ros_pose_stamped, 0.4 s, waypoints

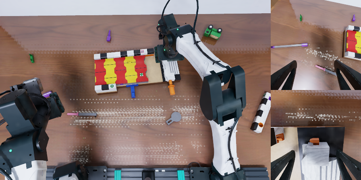R 491 -90 47, 25 3 -97, 11 -99 0, 71. L 245 337 212, 69 25 -68, 33 -94 -1, 68. Camera 54 30 794, 35 2 -93, 0 -100 -2
right_pose: {position: {x: 0.4911, y: -0.0904, z: 0.0473}, orientation: {x: -0.991, y: -0.052, z: -0.125, w: 0.008}}
right_gripper: {position: 0.0711}
left_pose: {position: {x: 0.2446, y: 0.3369, z: 0.2125}, orientation: {x: -0.904, y: -0.153, z: -0.391, w: 0.074}}
left_gripper: {position: 0.0676}

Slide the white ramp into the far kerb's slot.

right_pose: {position: {x: 0.4923, y: -0.0902, z: 0.0490}, orientation: {x: -0.991, y: -0.052, z: -0.127, w: 0.008}}
right_gripper: {position: 0.0288}
left_pose: {position: {x: 0.2445, y: 0.3369, z: 0.2124}, orientation: {x: -0.905, y: -0.153, z: -0.391, w: 0.074}}
left_gripper: {position: 0.0675}
